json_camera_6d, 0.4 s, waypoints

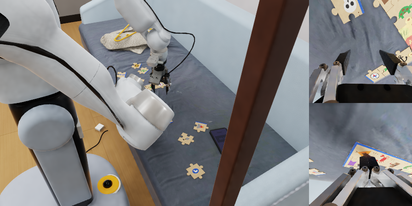R -7 88 1157, 31 44 85, -78 -39 49, 0. L 31 -54 1277, 6 75 66, -94 -19 29, 63. Camera 823, -1 -77 -64
{"right": {"position": [-0.007, 0.088, 1.157], "rotation": [-0.546, 0.809, -0.218, -0.779, -0.394, 0.488], "gripper": 0.000}, "left": {"position": [0.031, -0.054, 1.277], "rotation": [-0.341, 0.639, -0.689, -0.938, -0.187, 0.291], "gripper": 0.063}}

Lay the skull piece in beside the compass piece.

{"right": {"position": [-0.007, 0.088, 1.157], "rotation": [-0.545, 0.809, -0.219, -0.779, -0.393, 0.488], "gripper": 0.000}, "left": {"position": [0.035, -0.019, 1.240], "rotation": [-0.074, 0.647, -0.759, -0.997, -0.029, 0.073], "gripper": 0.064}}
